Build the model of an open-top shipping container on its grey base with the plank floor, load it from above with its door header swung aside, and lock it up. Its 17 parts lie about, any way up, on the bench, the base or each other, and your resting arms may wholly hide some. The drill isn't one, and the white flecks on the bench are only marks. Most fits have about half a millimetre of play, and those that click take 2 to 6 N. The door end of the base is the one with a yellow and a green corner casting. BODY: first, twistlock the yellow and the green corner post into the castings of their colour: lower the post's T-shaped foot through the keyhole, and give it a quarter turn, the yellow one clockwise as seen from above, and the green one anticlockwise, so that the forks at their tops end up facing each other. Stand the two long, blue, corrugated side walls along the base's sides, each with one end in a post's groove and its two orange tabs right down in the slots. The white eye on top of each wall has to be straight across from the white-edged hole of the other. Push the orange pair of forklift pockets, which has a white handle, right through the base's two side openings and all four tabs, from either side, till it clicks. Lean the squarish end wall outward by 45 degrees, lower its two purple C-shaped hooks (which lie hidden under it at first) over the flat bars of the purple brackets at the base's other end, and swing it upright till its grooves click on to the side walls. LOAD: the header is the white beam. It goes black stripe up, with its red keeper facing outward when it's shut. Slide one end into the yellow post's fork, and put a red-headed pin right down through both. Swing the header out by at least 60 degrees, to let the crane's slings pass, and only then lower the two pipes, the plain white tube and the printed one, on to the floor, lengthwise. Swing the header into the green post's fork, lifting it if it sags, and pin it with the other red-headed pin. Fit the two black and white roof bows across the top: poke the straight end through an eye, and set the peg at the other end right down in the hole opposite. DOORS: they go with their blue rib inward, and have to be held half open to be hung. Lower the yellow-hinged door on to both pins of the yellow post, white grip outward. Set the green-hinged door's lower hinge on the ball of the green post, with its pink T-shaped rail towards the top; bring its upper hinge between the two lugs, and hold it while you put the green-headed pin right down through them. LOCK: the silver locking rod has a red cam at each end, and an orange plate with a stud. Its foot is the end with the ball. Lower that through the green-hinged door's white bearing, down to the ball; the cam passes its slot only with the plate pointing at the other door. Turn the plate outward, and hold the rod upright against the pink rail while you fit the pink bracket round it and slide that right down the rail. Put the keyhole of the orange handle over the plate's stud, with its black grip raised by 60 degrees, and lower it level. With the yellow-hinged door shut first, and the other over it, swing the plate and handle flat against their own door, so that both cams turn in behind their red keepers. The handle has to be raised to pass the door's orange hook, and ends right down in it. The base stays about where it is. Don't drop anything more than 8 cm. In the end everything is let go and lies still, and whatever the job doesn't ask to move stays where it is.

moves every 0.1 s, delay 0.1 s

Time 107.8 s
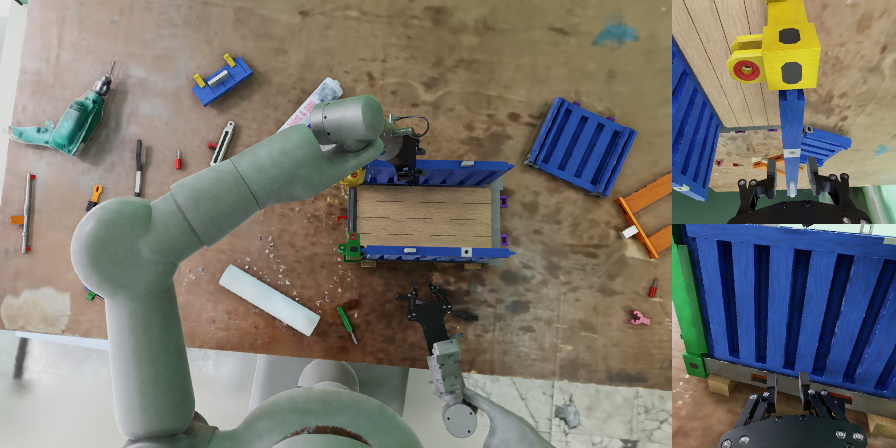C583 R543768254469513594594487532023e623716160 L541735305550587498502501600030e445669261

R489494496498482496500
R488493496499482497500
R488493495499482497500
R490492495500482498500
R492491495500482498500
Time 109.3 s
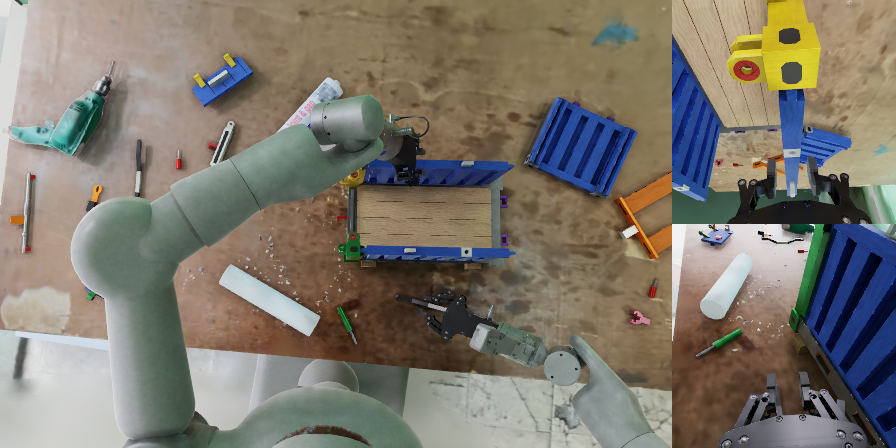C583 R548767242414537536531483593023e628688165 L541735305550587498502501600030e445669261

R530512496493497492500
R531513496493498492500
R521508498496499495500
R516506498496499496500
R515506496495500497500
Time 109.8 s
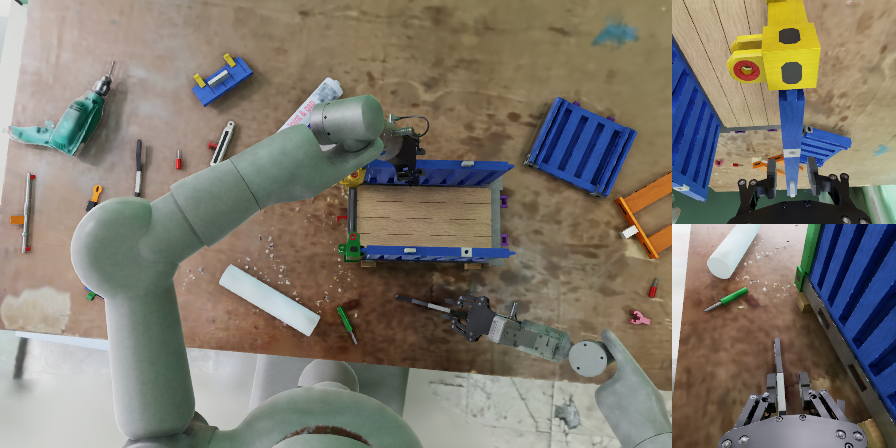C583 R560772240418550527526491596023e628684165 L541735305550587498502501600030e445669261

R515506498496500497500
R512505497496500497500
R509504498497500498500e500494503
R507503499498500498500
R507505496497500498500
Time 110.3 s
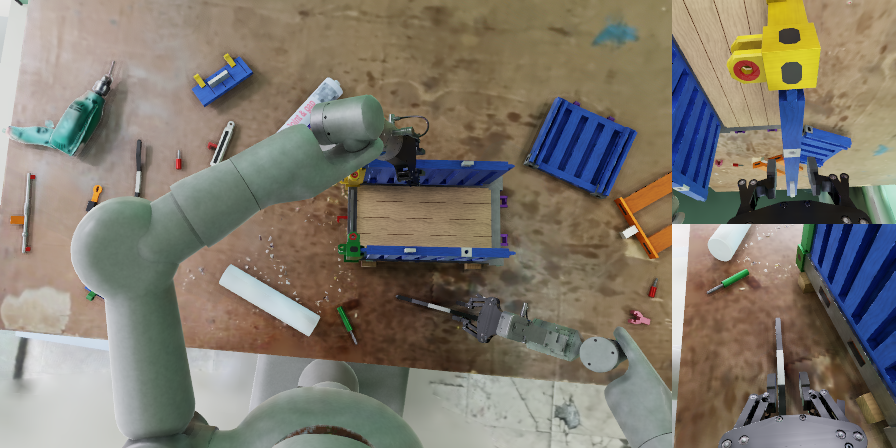C583 R564774239420554524526494597023e628683165 L541735305550587498502501600030e445669261

R506504496
R507503498498500499500
R506503498498500499500
R504501500
hold
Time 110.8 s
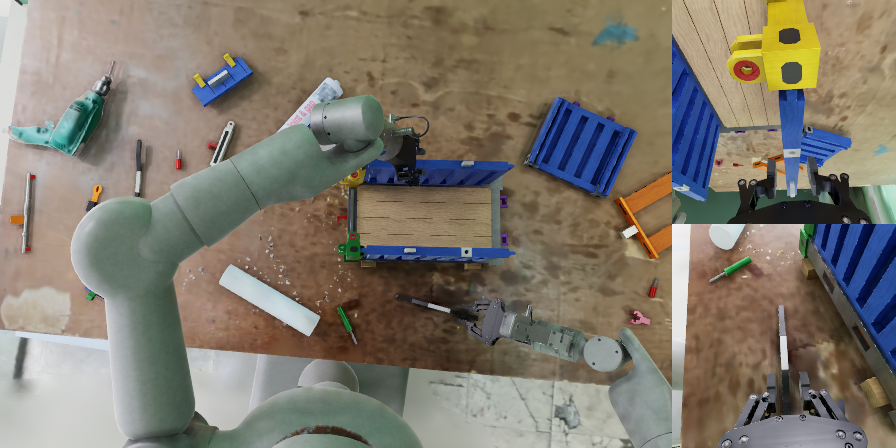C583 R567776238421556523525497597023e628683166 L541735305550587498502501600030e445669261

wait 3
R491506502
R482512503
R482508502
R485506503
R486508504
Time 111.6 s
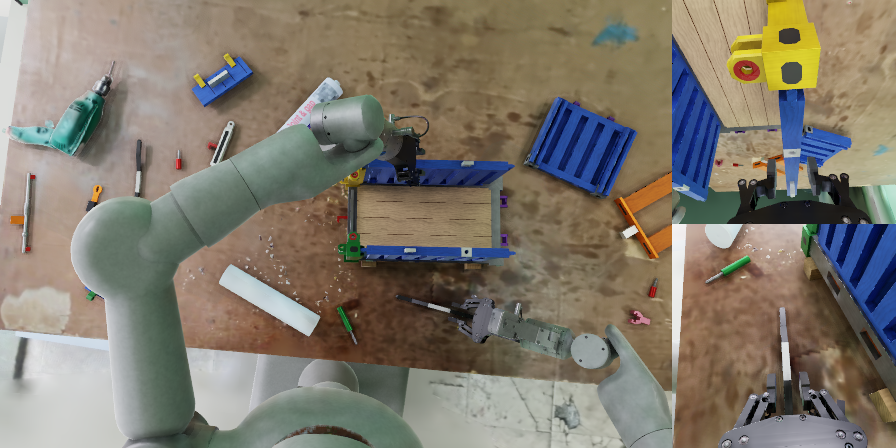C583 R562780239421557522526497597023e628688166 L541735305550587498502501600030e445669261

R487506503
R490504503
R491504503
R491504503
R492503503
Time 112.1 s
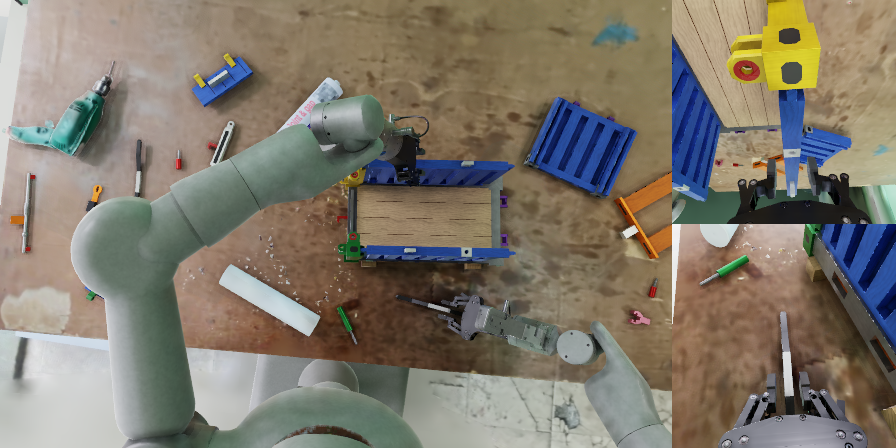C583 R558783239421557522526498597023e628694166 L541735305550587498502501600030e445669261

R493502503
R494502503
R494502502
R496501502
R497501502
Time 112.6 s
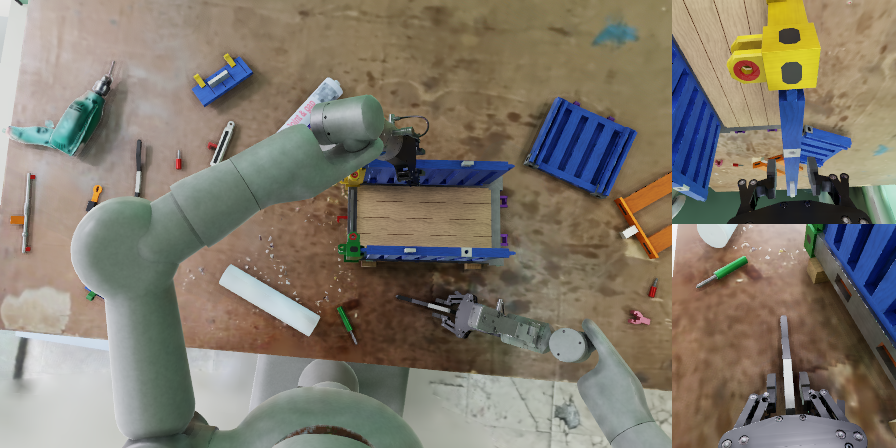C583 R556784240421557522526498597023e628696166 L541735305550587498502501600030e445669261

R498500501500501500487
R499500501500501500487
R499500499500500500491
hold
hold
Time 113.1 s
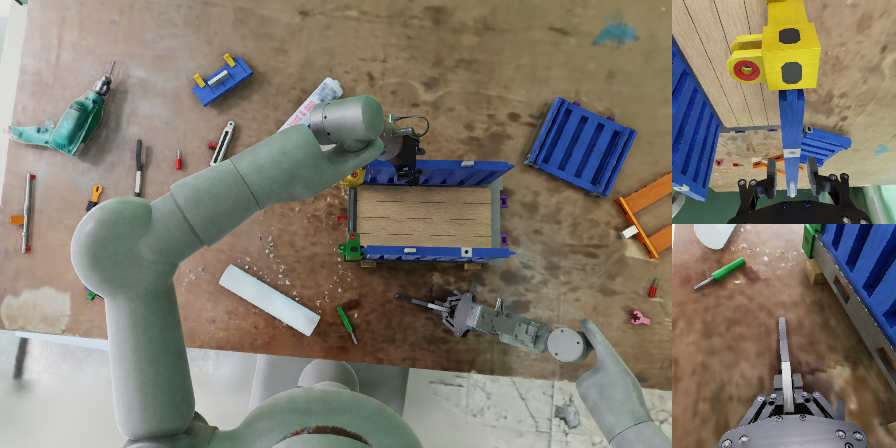C583 R555784241421557523526497596010e628697166 L541735305550587498502501600030e445669261

hold
hold
R498500500500500500491
R498501501500500500491
R498501501500500500493
R500501501500500500493
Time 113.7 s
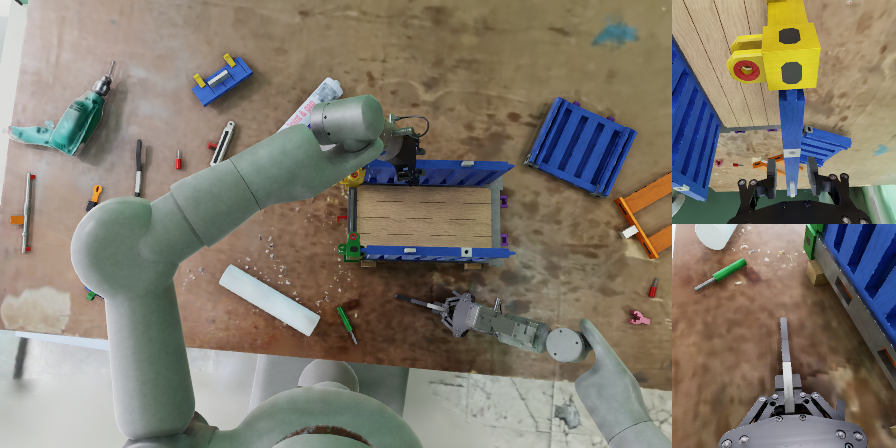C583 R554785241421556523526497597008e628697166 L541735305550587498502501600030e445669261

R501501500500500500493
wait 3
R500497500
R500492500
R500480500
R500470501
R501466502
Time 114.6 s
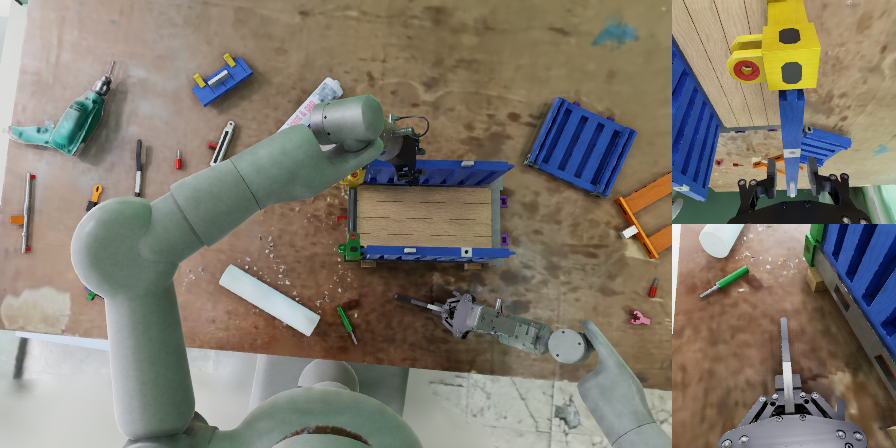C583 R554778240420556523527498596007e628692166 L541735305550587498502501600030e445669261

R501465501
R500478501
R500492501
R499498501
R499498501
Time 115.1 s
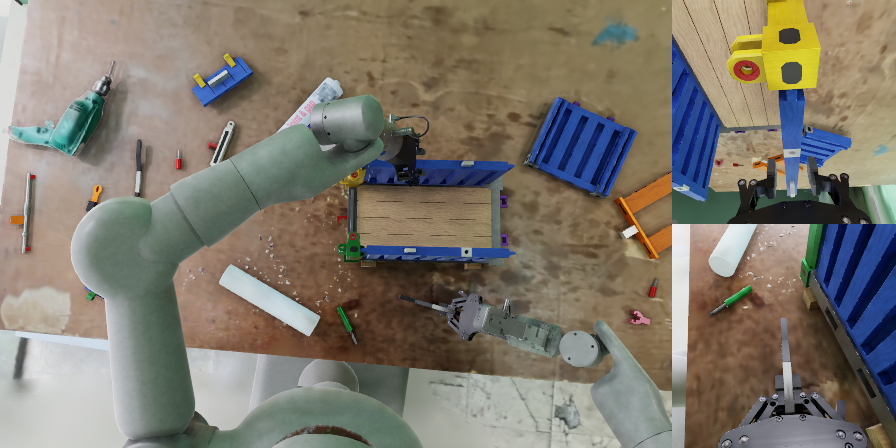C583 R554770241421557523526497597007e628683166 L541735305550587498502501600030e445669261

R499498501
R499497501
R499498500
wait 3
R490503504498500504494
R480507507497500508494
R484506510498502510494
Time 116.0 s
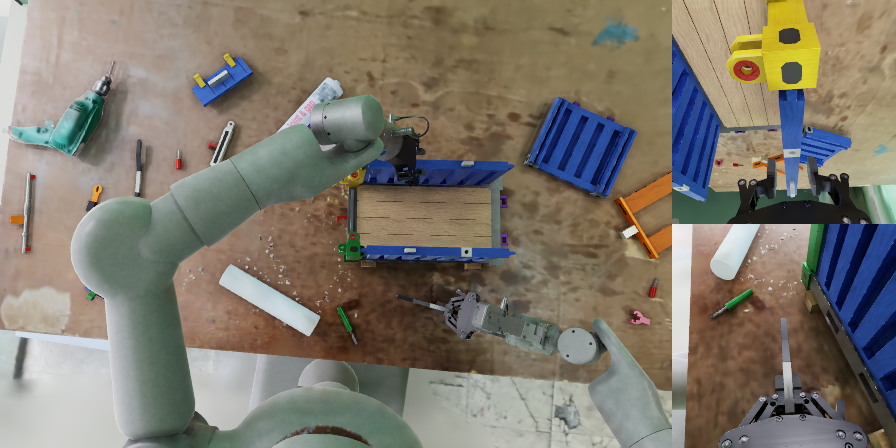C583 R550771242417552522526502596008e628688166 L541735305550587498502501600030e445669261

R495504511499503509494
R509504510499506506494
R516504509499508505494
R527508504498510503494
R535510501498511501494
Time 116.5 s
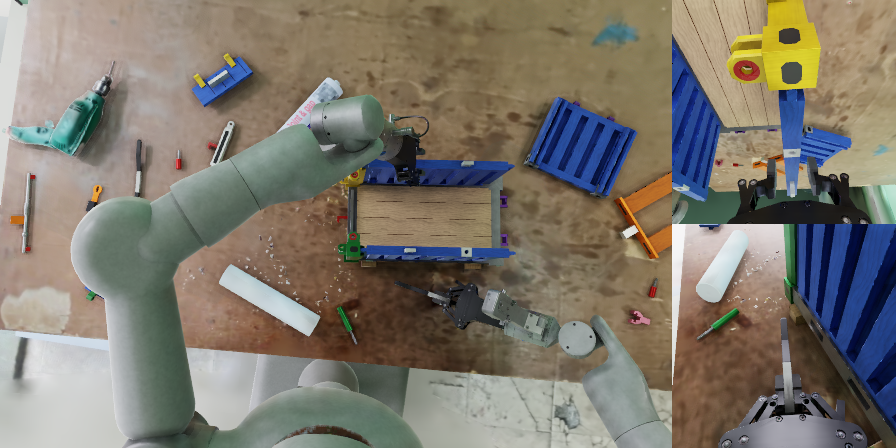C583 R555772247415543531536505593008e628693166 L541735305550587498502501600030e445669261

R526509498498507500494
R526508495498506499494
R531507494498509499494
R537509492497510497494
R536509488497509497494
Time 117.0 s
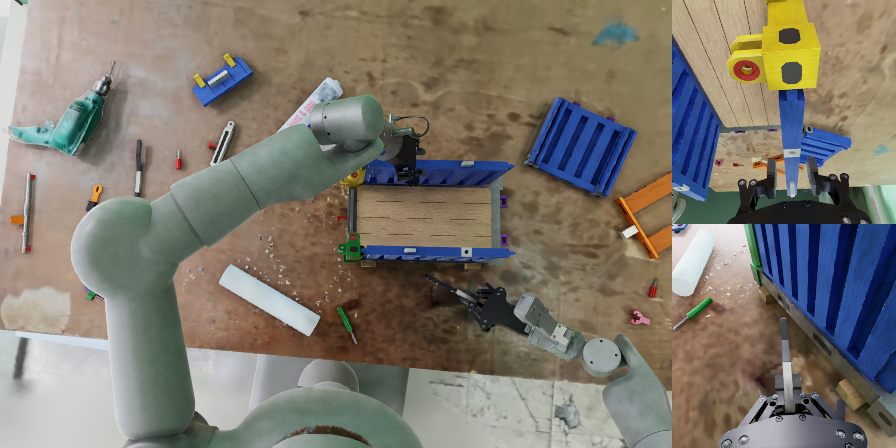C583 R570775246421544542550507586008e628684166 L541735305550587498502501600030e445669261

R537508487498509497493
R537508486497510496494
R537506485497510496494
R536505484498510496493
R536506483498510495494
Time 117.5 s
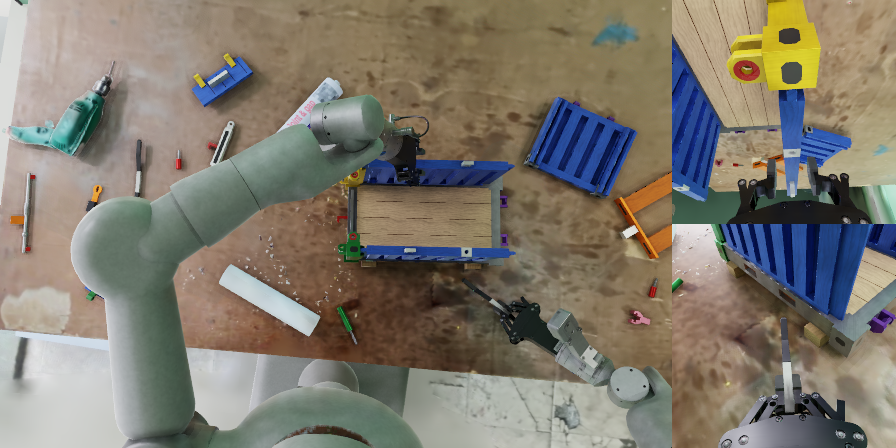C583 R588777241432549555565506576008e626674168 L541735305550587498502501600030e445669261

R534504482497509495494
R530503484498509495494
R525502487499508496494
R519502488498506497494
R514501491499504498494
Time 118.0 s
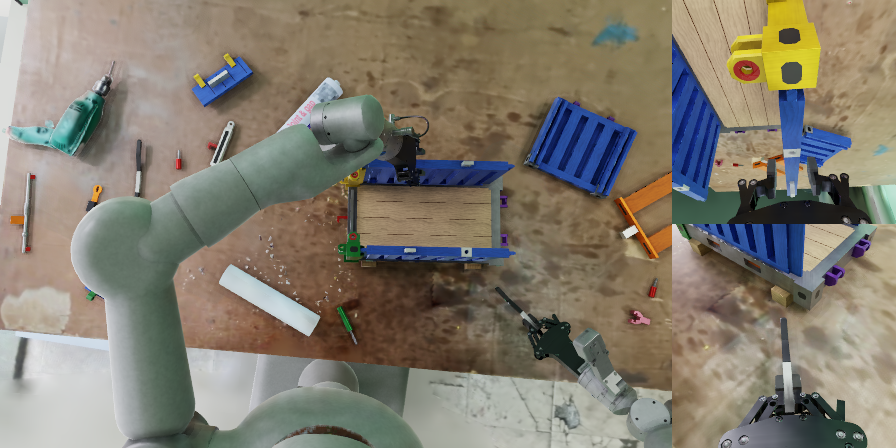C583 R602778235444555562576502565008e624667169 L541735305550587498502501600030e445669261

R512501494500505498494
R511501495500506498494
R509500495500505499494
R507500495500505499493e499499492
R507501496500504499493e499500490
